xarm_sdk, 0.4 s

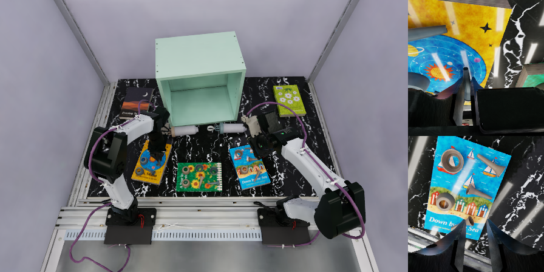R 238 -214 123, 38 20 -90, 52 -85 3, 27. L 252 215 38, -2 0 -100, -8 -100 0, 9. Camera -170 -14 957, 51 3 -86, 1 -100 -2
right.set_servo_cartesian([238.0, -213.8, 123.0, 178.2, -25.7, 32.3])
right.set_gripper_position(260)
left.set_servo_cartesian([251.9, 214.7, 38.3, 179.9, 1.4, -4.6])
left.set_gripper_position(92)

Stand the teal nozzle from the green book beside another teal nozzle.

right.set_servo_cartesian([211.0, -171.7, 118.5, 176.1, -19.4, 46.2])
left.set_servo_cartesian([259.5, 207.1, 90.7, 175.6, -5.6, -9.3])
left.set_gripper_position(24)
